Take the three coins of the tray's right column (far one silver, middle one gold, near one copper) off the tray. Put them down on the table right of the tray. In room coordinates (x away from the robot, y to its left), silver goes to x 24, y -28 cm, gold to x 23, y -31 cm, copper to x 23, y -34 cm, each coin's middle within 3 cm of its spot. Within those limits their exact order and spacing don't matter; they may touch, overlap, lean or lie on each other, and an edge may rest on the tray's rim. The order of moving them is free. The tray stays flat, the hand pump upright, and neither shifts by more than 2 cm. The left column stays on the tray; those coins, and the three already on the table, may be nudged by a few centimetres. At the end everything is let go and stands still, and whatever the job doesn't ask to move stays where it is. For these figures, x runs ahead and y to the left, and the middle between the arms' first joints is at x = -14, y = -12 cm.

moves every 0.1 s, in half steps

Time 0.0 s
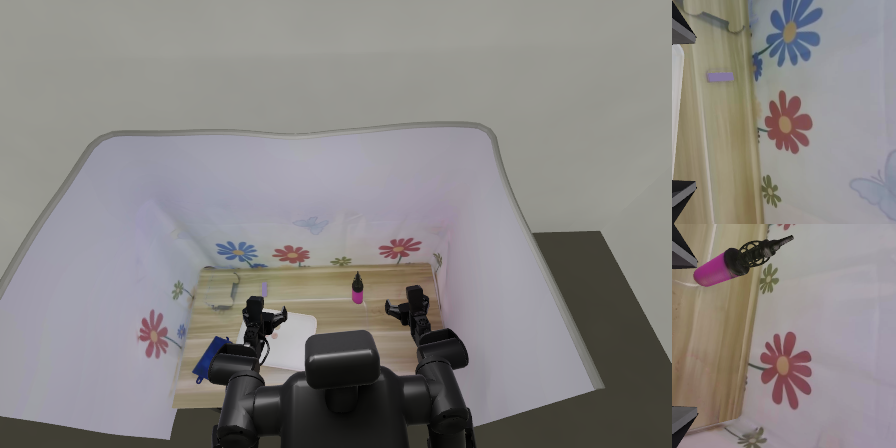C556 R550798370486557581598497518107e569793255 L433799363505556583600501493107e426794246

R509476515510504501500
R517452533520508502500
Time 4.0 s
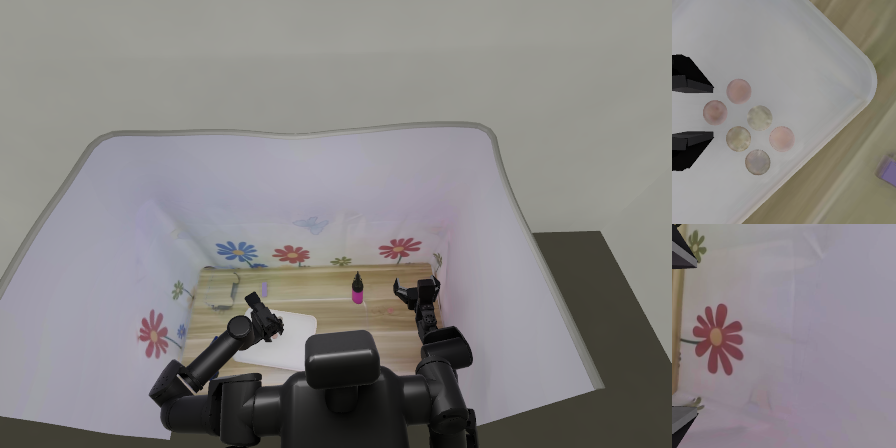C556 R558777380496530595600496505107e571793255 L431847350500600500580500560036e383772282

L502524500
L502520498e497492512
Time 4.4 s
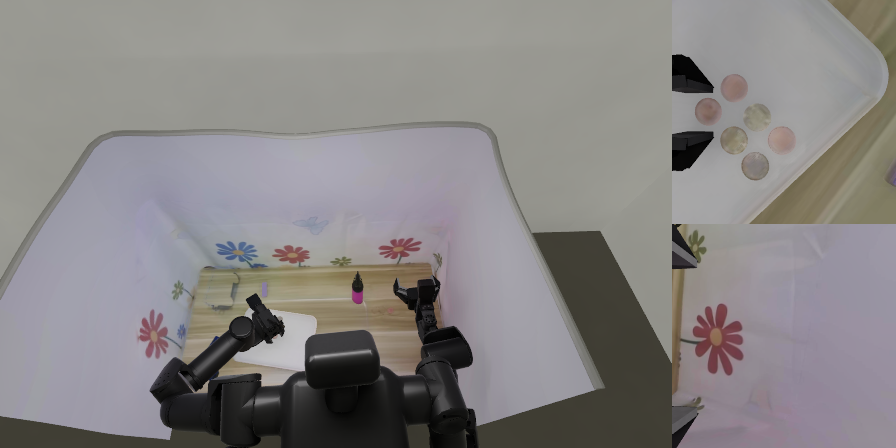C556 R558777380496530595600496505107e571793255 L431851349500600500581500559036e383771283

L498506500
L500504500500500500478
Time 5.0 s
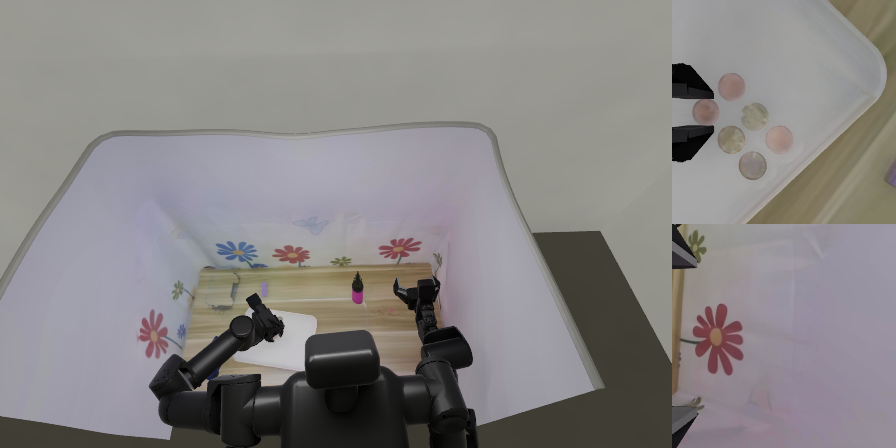C556 R558777380496530595600496505107e571793255 L431851350500600500580500559025e382769285

L500502498500502502490
L500494498
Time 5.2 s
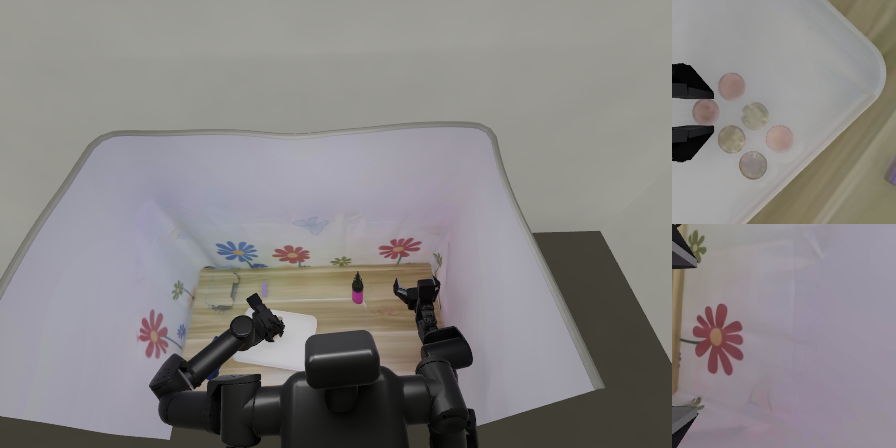C556 R558777380496530595600496505107e571793255 L431851350500600500581500559025e382769285

L500486496
L500474498
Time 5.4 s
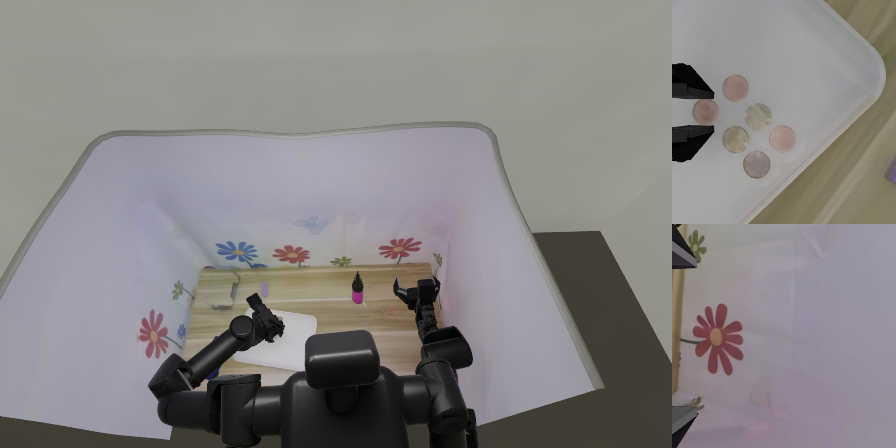C556 R558777380496530595600496505107e571793255 L431849349500600500581500559025e381768285

L498466500e485476507
L498470502e485476509
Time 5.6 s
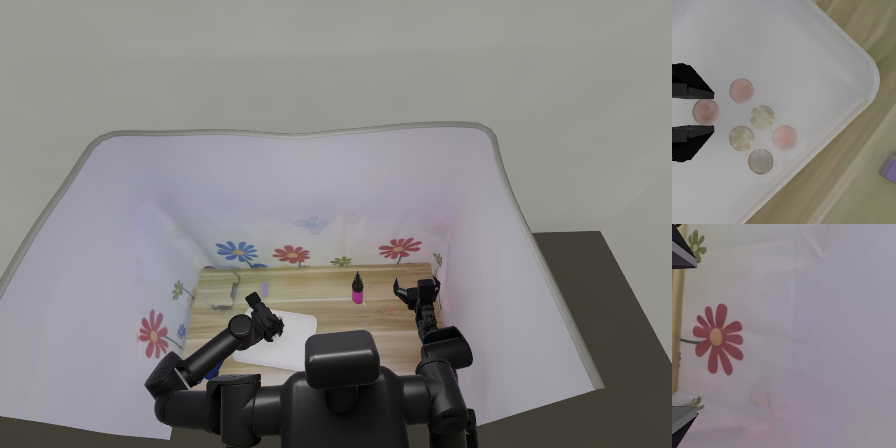C556 R558777380496530595600496505107e571793255 L431846349500600500581500559025e380766286

L498476504
L502488500
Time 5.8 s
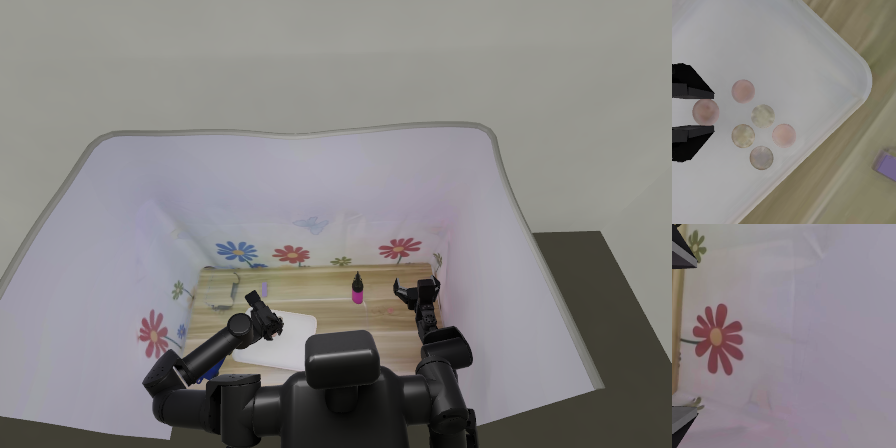C556 R558777380496530595600496505107e571793255 L431844349500600500581500559025e379765286

L500496500
hold
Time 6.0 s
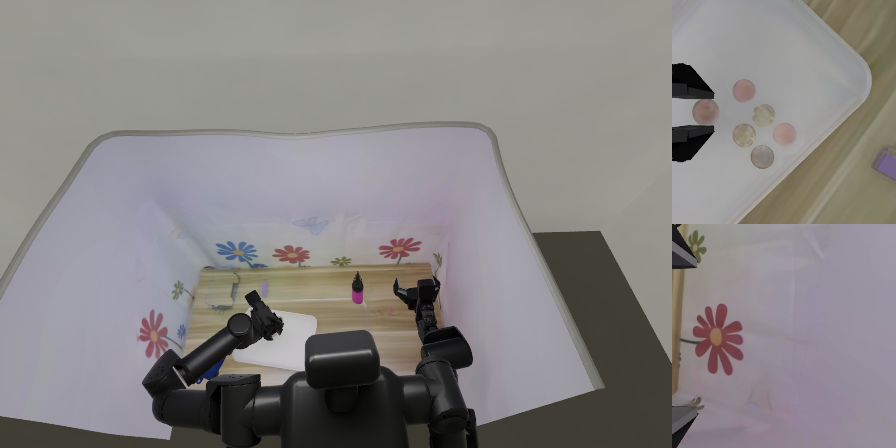C556 R558777380496530595600496505107e571793255 L431844349500600500581500559025e379765286

hold
L514490503
L531482505
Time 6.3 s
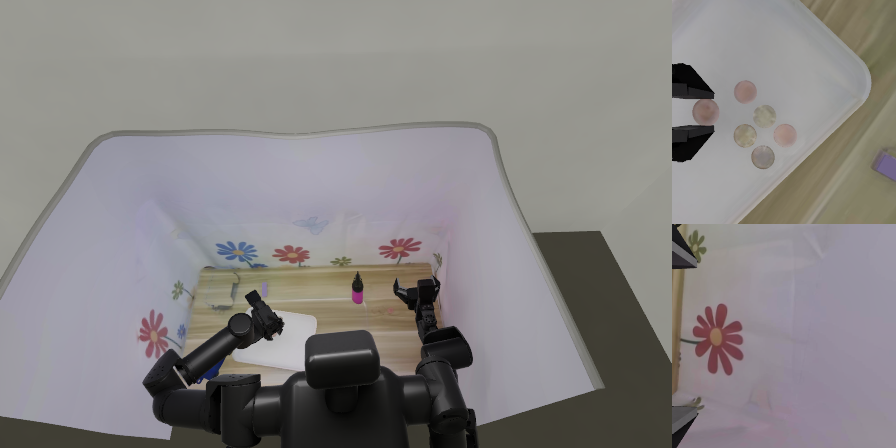C556 R558777380496530595600496505107e571793255 L433842349499600500581501559025e380766287

L578474513501494492490
L608470516501488486490
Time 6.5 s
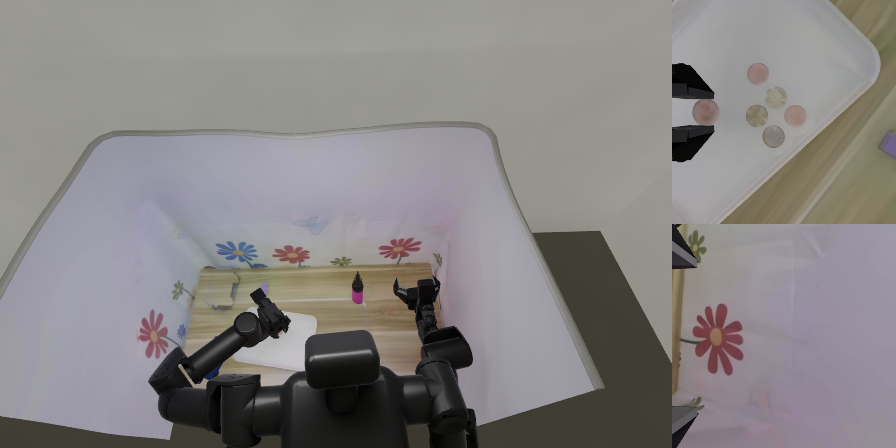C556 R558777380496530595600496505107e571793255 L441840351502600500578499562025e383769289

L634478518502480478490e551546533
L641488521504474474490e559548533
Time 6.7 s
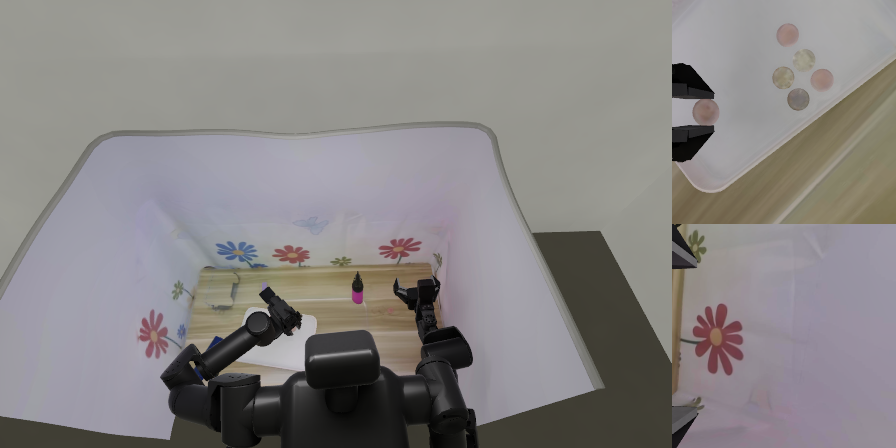C556 R558777380496530595600496505107e571793255 L454838353510599501572492569025e389774292

L644494519503472472490
L646498518505468467490
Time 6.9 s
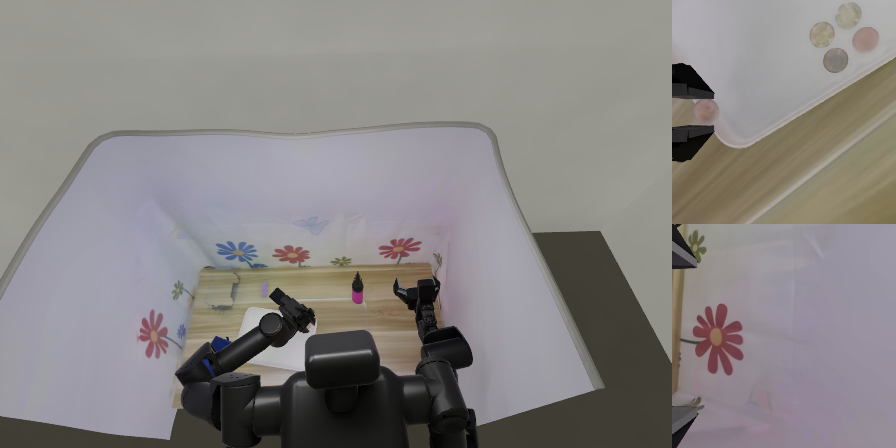C556 R558777380496530595600496505107e571793255 L469837356520598506562483576025e396780294

L646502514503466466490
L644502511501464464490
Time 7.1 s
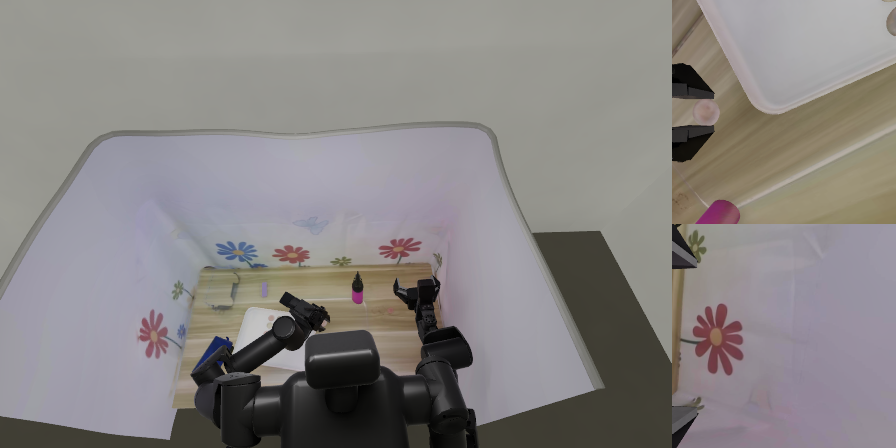C556 R558777380496530595600496505107e571793255 L484837358532594510549474583025e406786294

L644500513503464464490
L644502513501464466490
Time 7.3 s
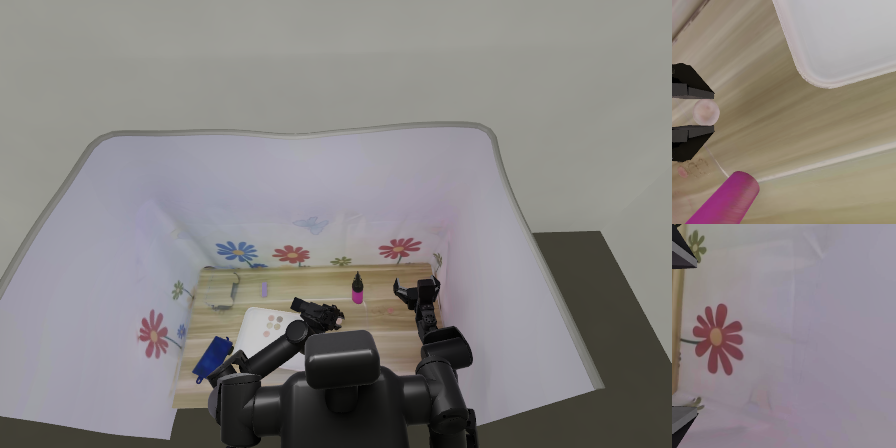C556 R558777380496530595600496505107e571793255 L498837360542589517533468589025e416791292

L644502513501466468490
L644502511501468470490
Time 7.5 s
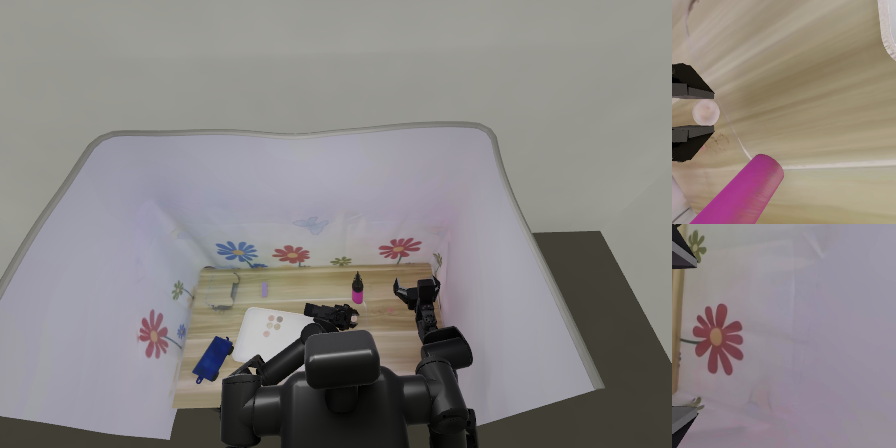C556 R558777380496530595600496505107e571793255 L513836363549584524517463591025e428795291

L638504511500474474490
L635506509500478478490
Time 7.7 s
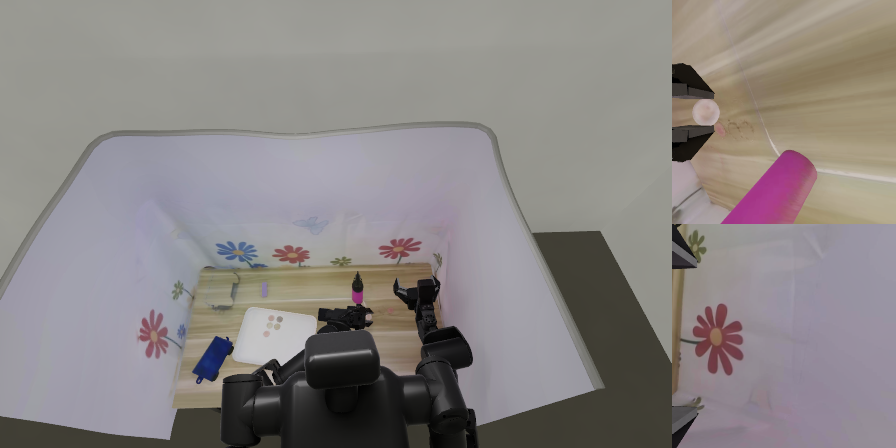C556 R558777380496530595600496505107e571793255 L527837364554579530505462592025e440797289

L616518511501486486490
L601528505497494494490e541472574
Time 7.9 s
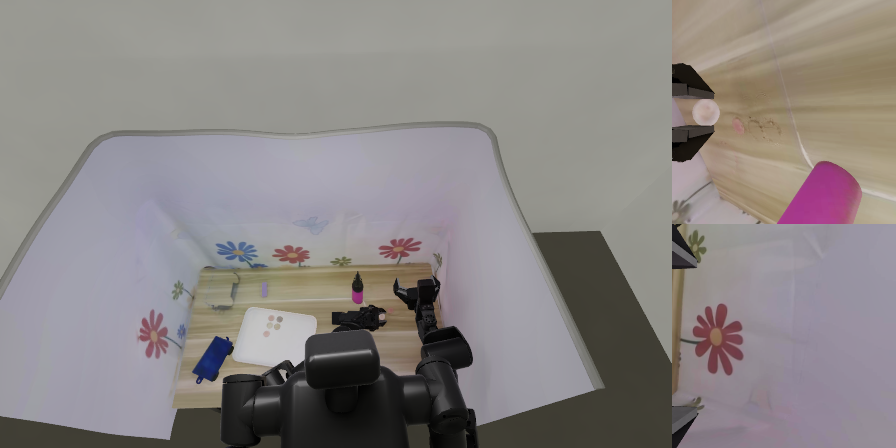C556 R558777380496530595600496505107e571793255 L539839364557576531498463593025e448795292

L565538510e507464596
L543536514504504504490
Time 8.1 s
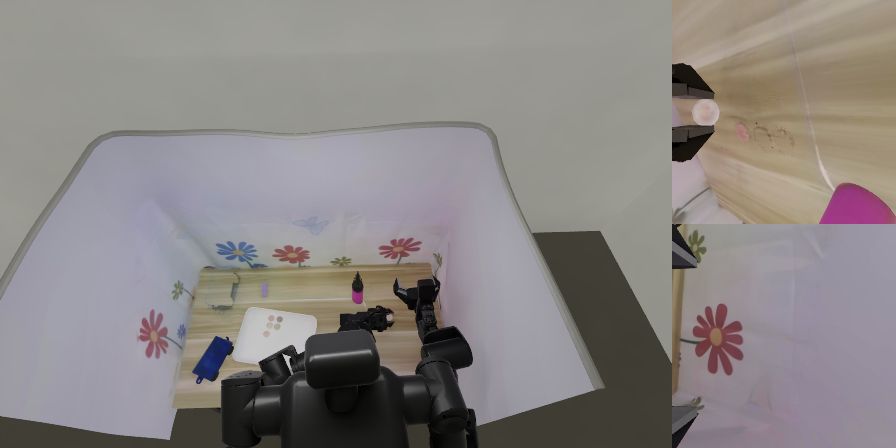C556 R558777380496530595600496505107e571793255 L546843365557576532497463593025e448792301

L523532508
L509524507
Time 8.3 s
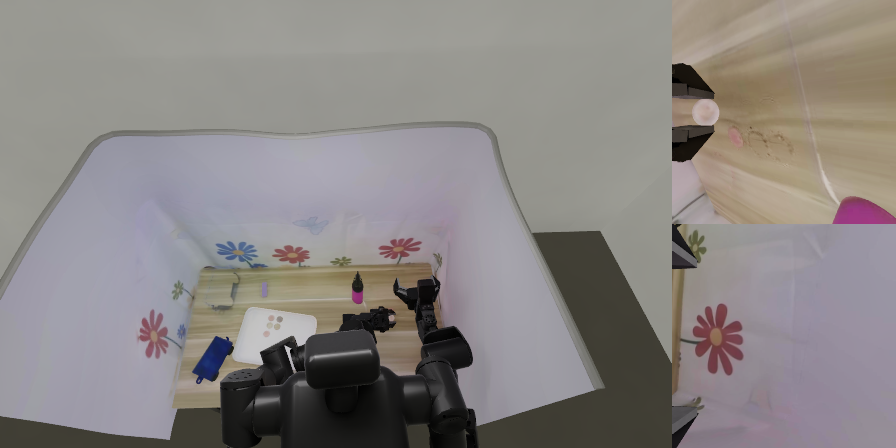C556 R558777380496530595600496505107e571793255 L547846366557576532498463593025e448789306

L504510502502500502514
L500500502502500502513
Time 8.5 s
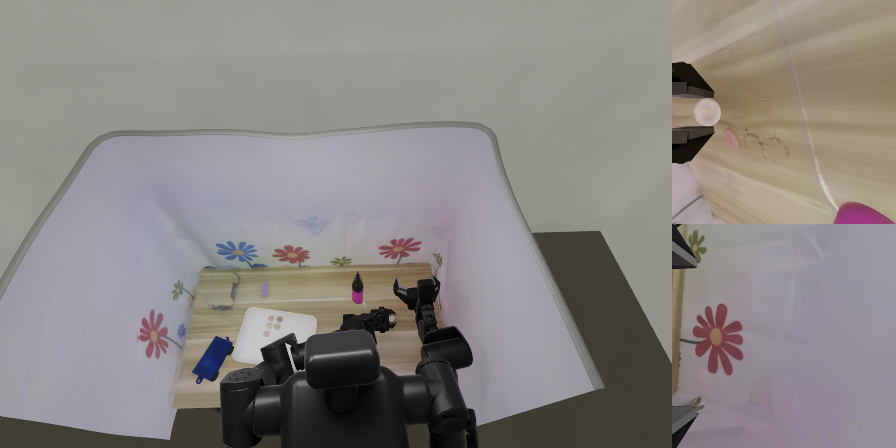C556 R558777380496530595600496505107e571793255 L547847366556576532498462593031e448789308

L502496500500502500509
hold
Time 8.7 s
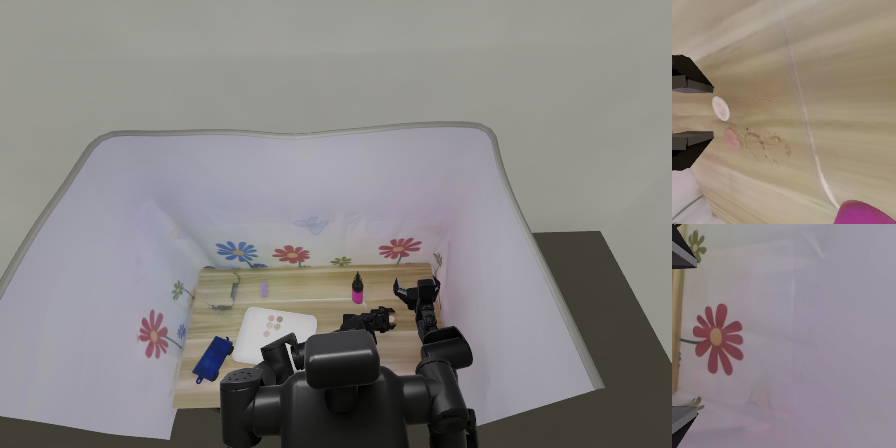C556 R558777380496530595600496505107e571793255 L547847366556576532499462593036e448788308

hold
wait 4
L494484501
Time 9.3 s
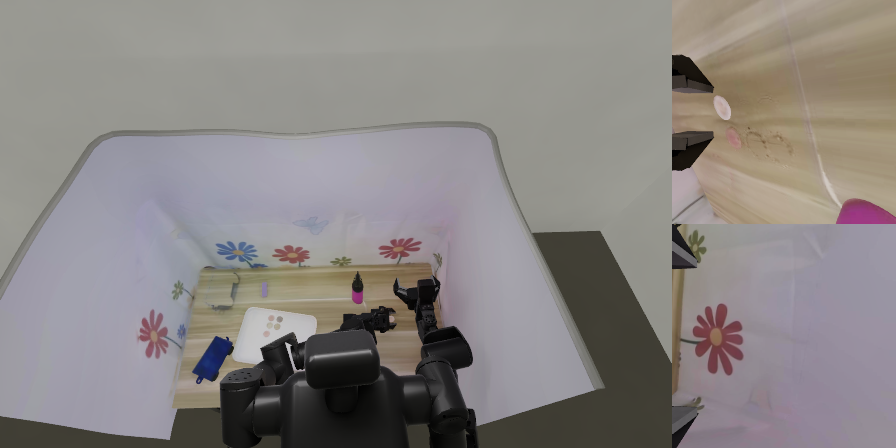C556 R558777380496530595600496505107e571793255 L547846366556576531499462593036e448788308

L488468499
L450456499502502502500
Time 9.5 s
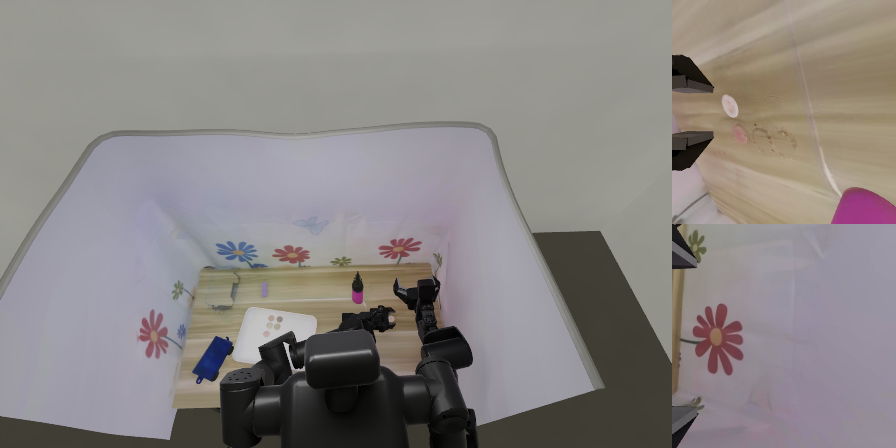C556 R558777380496530595600496505107e571793255 L545843365557576531500463593036e444788309

L417450498501506506500
L383468497500516516500e400490507
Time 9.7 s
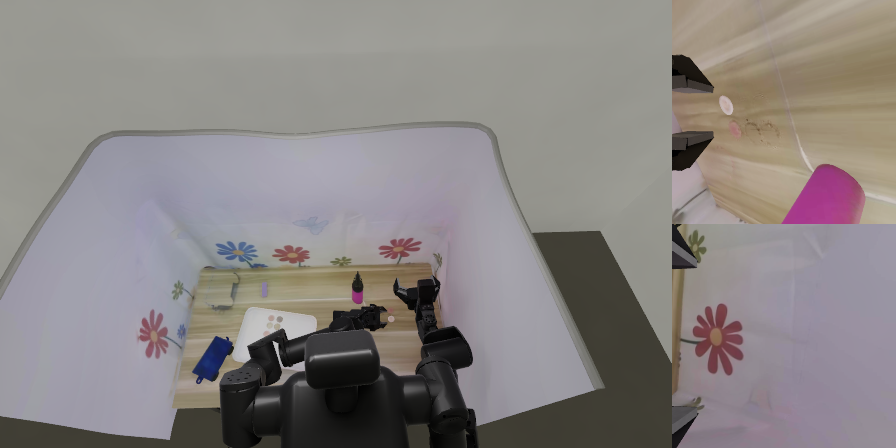C556 R558777380496530595600496505107e571793255 L535839365555579528505463593036e435787310

L373480496502524520500e394480508
L363496495500528526500
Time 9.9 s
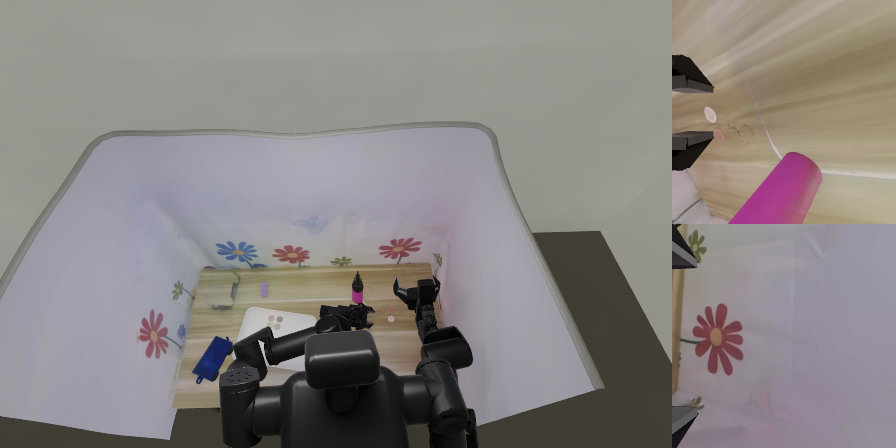C556 R558777380496530595600496505107e571793255 L521838363551583522517465592036e425785311

L365498497501532530500
L365496497501536532500
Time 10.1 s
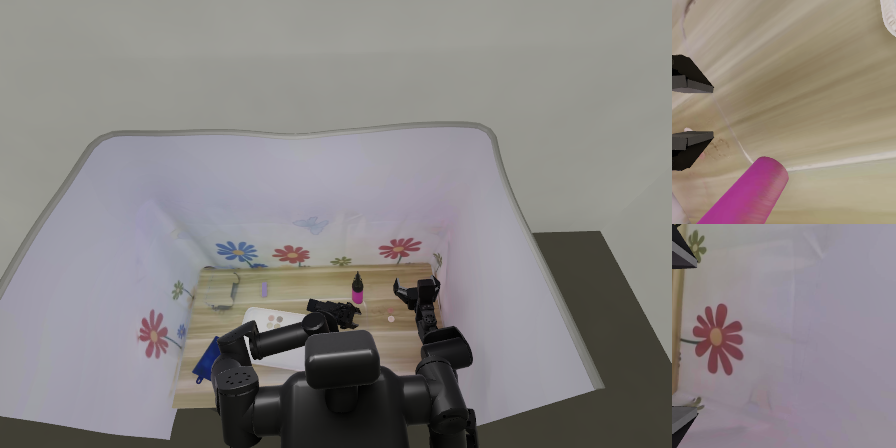C556 R558777380496530595600496505107e571793255 L508838362544589515533468589036e414779313

L363498497499538534500
L365498499499538534500e421448497
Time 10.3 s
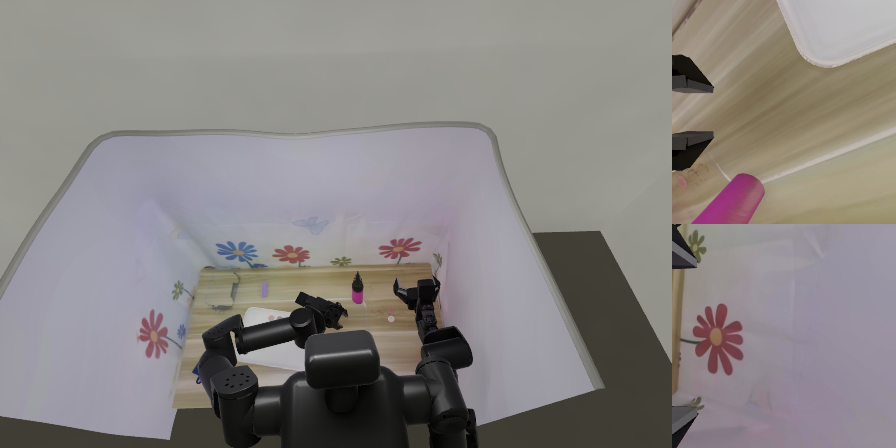C556 R558777380496530595600496505107e571793255 L494838361534594509549474583036e405773314

L363496499501538534500e428454487
L365498495499536532500
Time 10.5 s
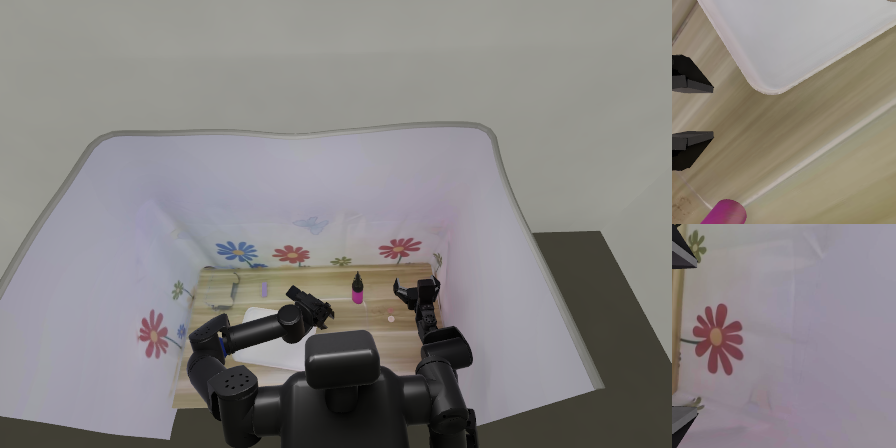C556 R558777380496530595600496505107e571793255 L480838360523597504563482575036e397768313

L363498497499534532500
L363502497501530528500
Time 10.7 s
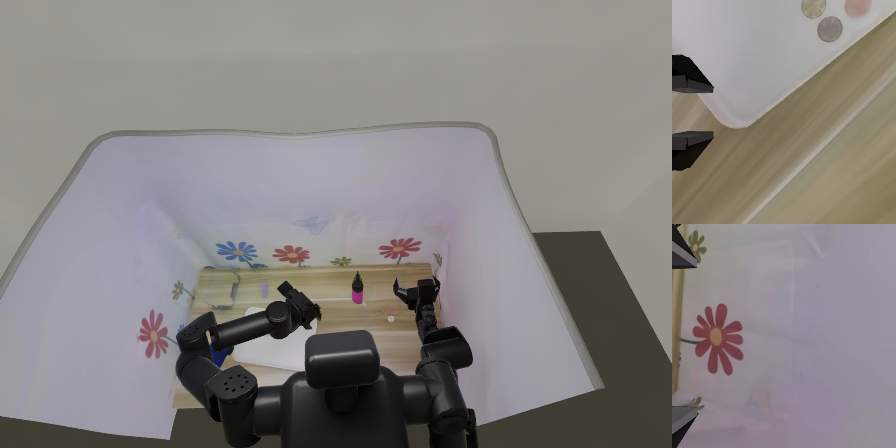C556 R558777380496530595600496505107e571793255 L466837359513599501574489566036e391762311

L363506497500528526500
L375514496498520520500
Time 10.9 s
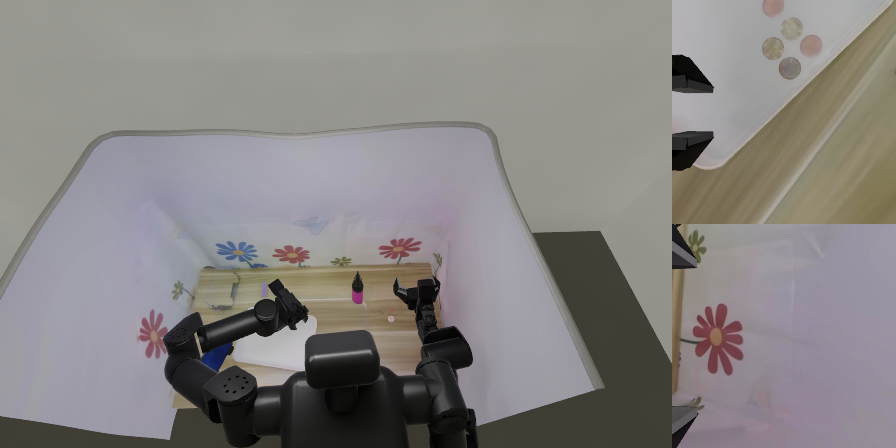C556 R558777380496530595600496505107e571793255 L452838358504600500581496559036e385757309

L389520498499512514500
L413528498501504506500
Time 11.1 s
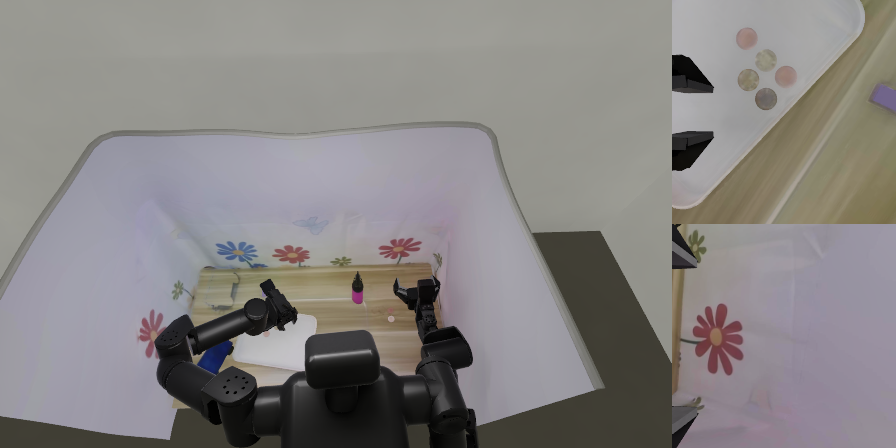C556 R558777380496530595600496505107e571793255 L442841358501600500583499556036e382754306

L431530496
L453524496
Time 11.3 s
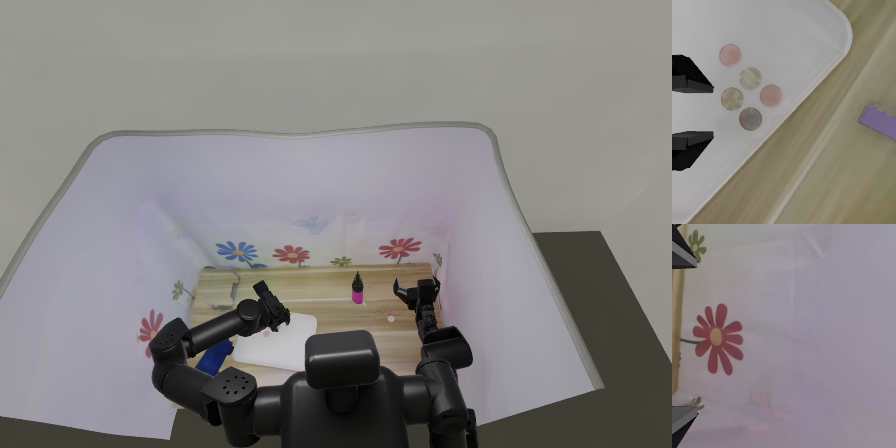C556 R558777380496530595600496505107e571793255 L436843358501600500583499556036e380753303

L470520497
L488510499
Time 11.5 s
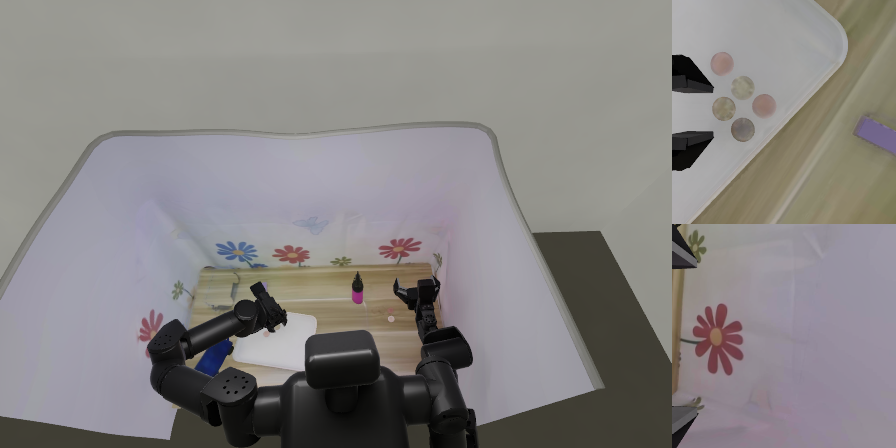C556 R558777380496530595600496505107e571793255 L434845358500600500583500556036e379753303

L494504499
hold
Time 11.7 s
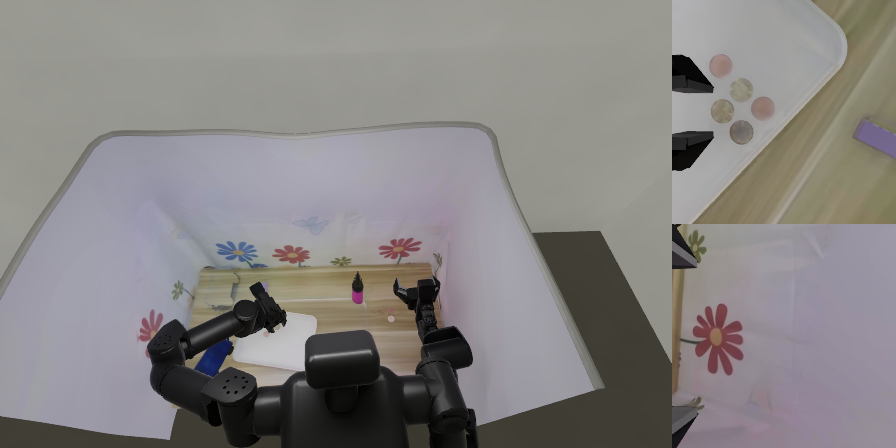C556 R558777380496530595600496505107e571793255 L433845358500600500583500556036e379753303

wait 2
L500512498
L500522498
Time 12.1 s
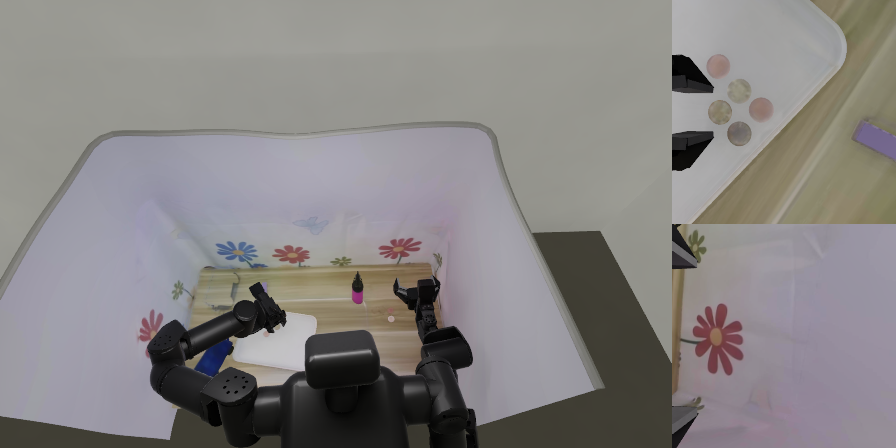C556 R558777380496530595600496505107e571793255 L433846358500600500583500556036e379753303

L502526498
L502524500
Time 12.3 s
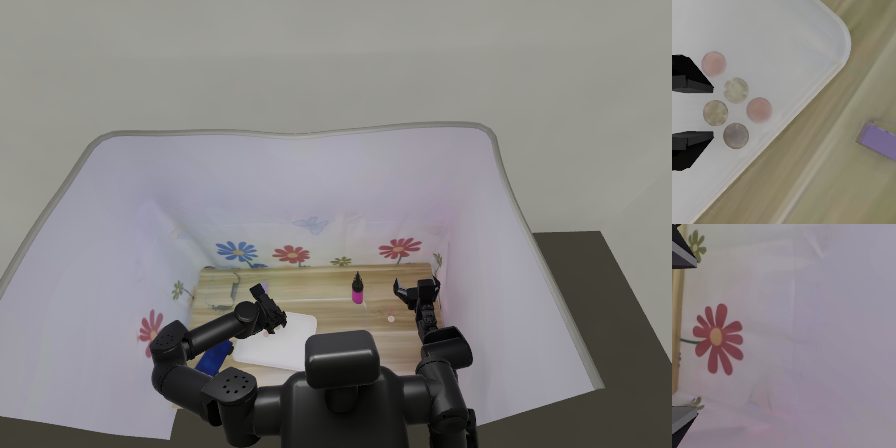C556 R558777380496530595600496505107e571793255 L433849358500600500583500556036e380754303

L502518500
L502514498
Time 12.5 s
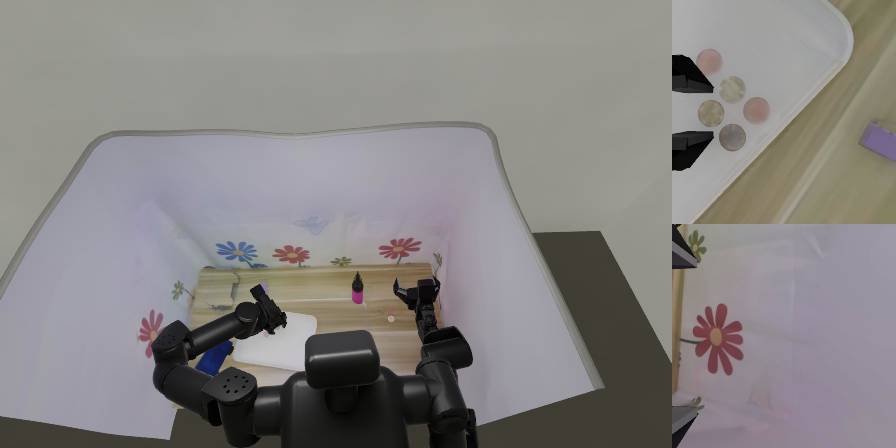C556 R558777380496530595600496505107e571793255 L433850358500600500583500556036e380755303

L502510498
L502508500
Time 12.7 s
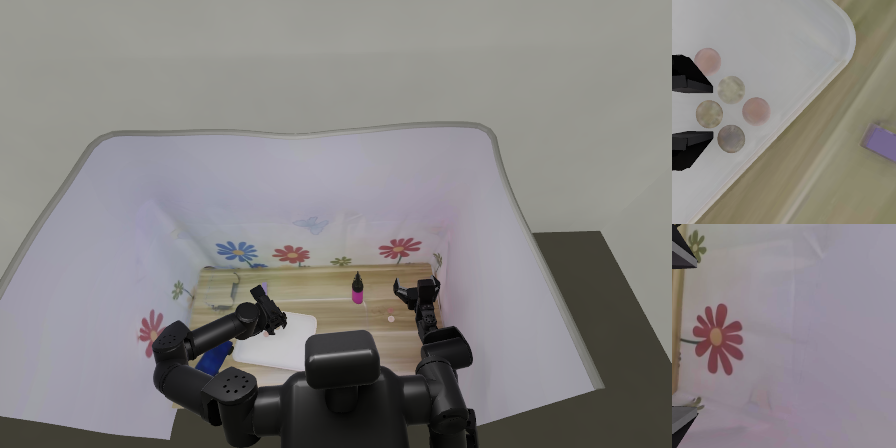C556 R558777380496530595600496505107e571793255 L433851358500600500583500556036e380755303

L502504500500502500477
L504502500500502500477
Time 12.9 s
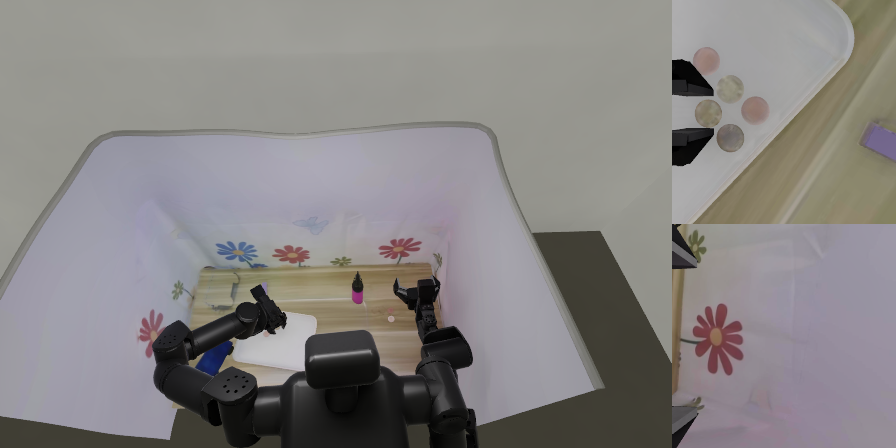C556 R558777380496530595600496505107e571793255 L433851358500600500583500556027e381755303

L504502498500500500484
L502502498500500500490
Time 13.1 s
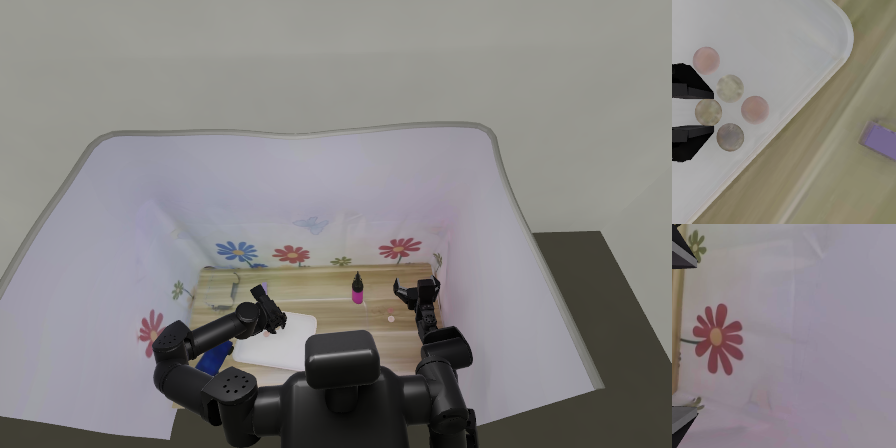C556 R558777380496530595600496505107e571793255 L433851358500600500583500556025e381755303

L502502498498500500490
L502500496498500500490
L502492498
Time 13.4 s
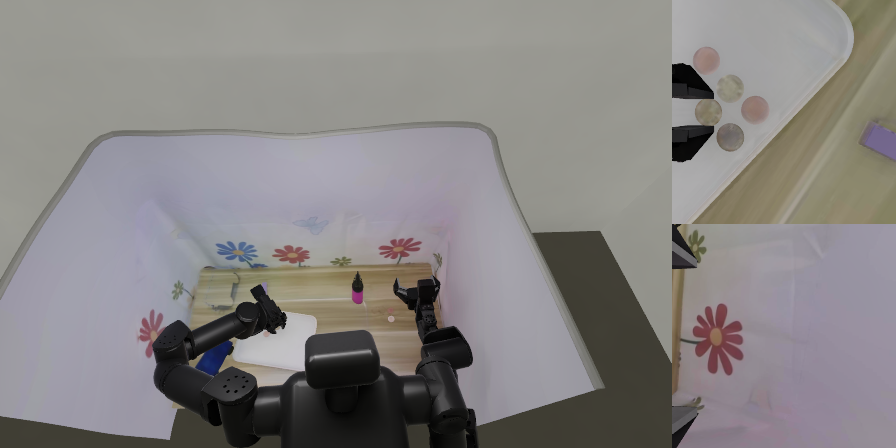C556 R558777380496530595600496505107e571793255 L433851358500600500583500556025e381755303

L502486498
L502472502
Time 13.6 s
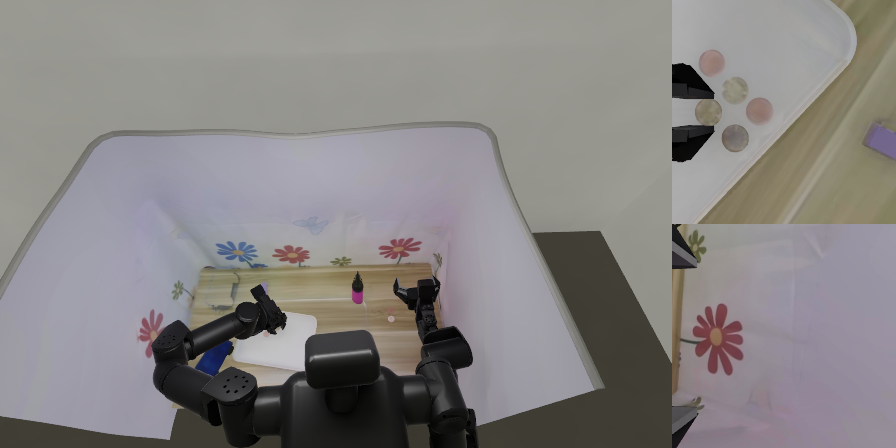C556 R558777380496530595600496505107e571793255 L433849357500600499583501555025e380754303

L502464504
L501466506
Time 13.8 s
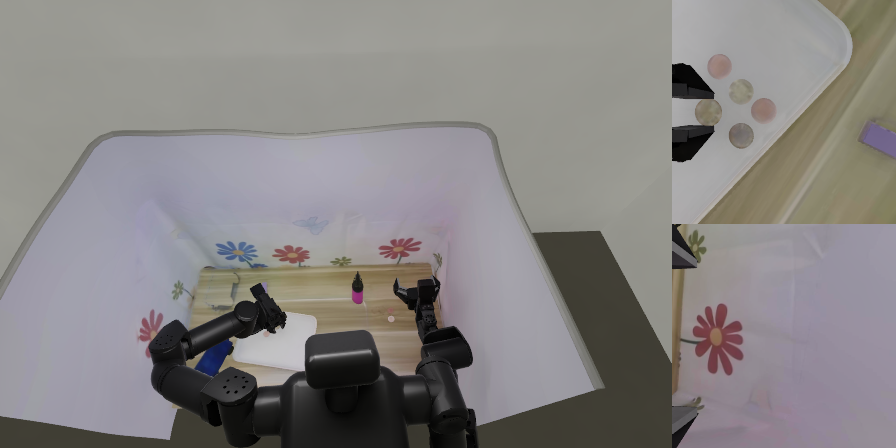C556 R558777380496530595600496505107e571793255 L433846357500600499583501555025e379753303

L500474504
L500486504
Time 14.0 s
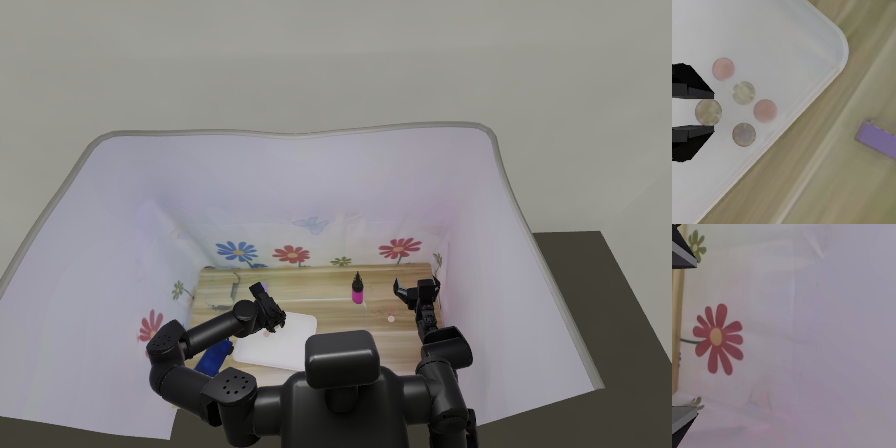C556 R558777380496530595600496505107e571793255 L433844357500600499583500555025e379752302

L500494504
L500496502
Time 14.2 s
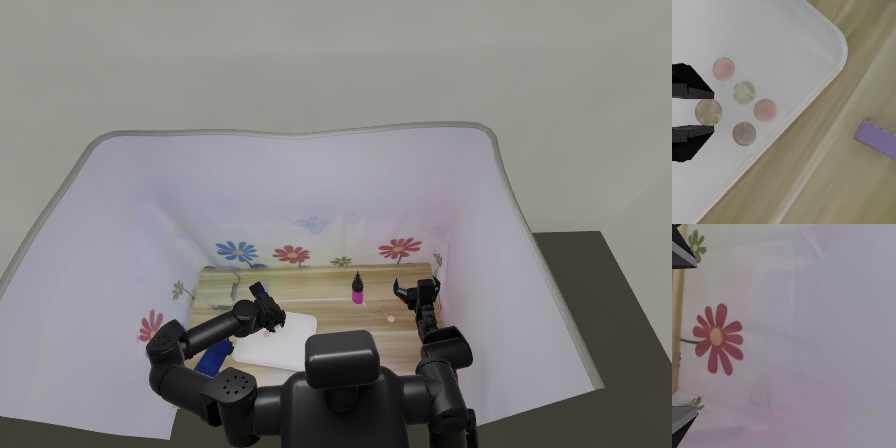C556 R558777380496530595600496505107e571793255 L433844357500600499583500555025e379752302

L500496502
L500498504
L500498504
L500498504
L502498504
L502498504
L502498502
L502498502
L500498504
L500498504
L516488504
L531480505
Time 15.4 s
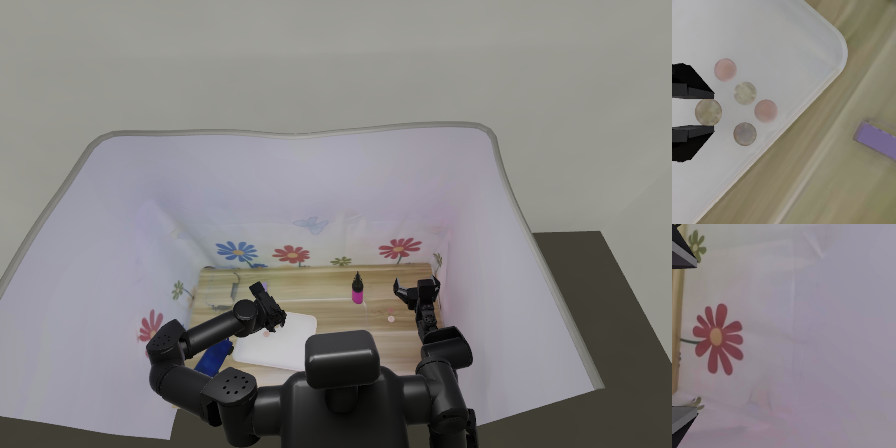C556 R558777380496530595600496505107e571793255 L434843357499600499583501556025e379752303

L571472507501494494490
L597468509503488490490
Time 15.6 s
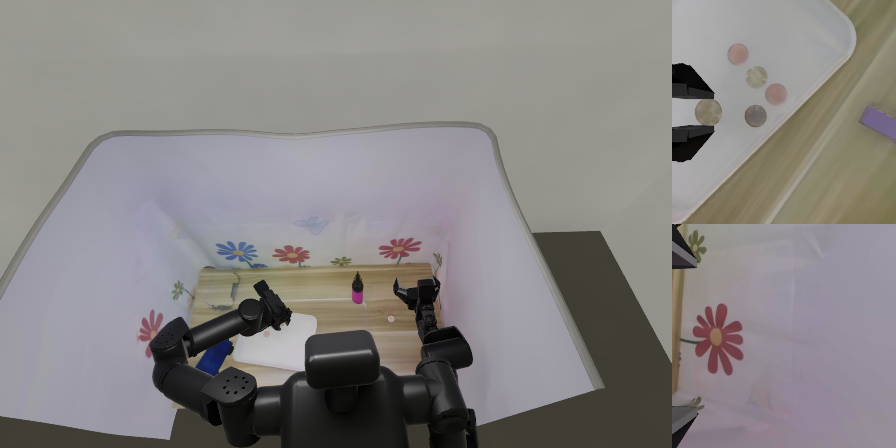C556 R558777380496530595600496505107e571793255 L442840358502600500581499559025e381754305

L625474508502480484490
L635484507502472480490
